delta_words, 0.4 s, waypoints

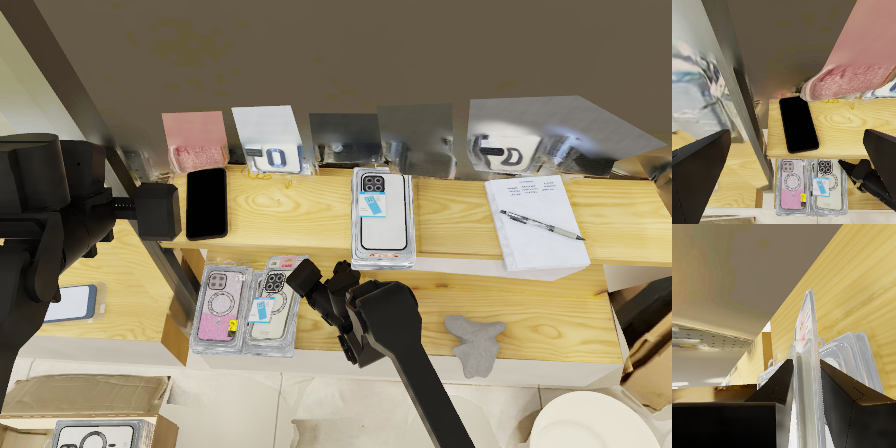R -87 1028 449, -62 38 69, 41 91 -13, 11. L -272 557 358, 3 64 77, 100 1 -4, 86. Camera 1100, -1 87 49, 100 1 0

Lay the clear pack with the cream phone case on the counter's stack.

R right 2 up 2 near 2 tipaway 2 ccw 1 close 11 L right 0
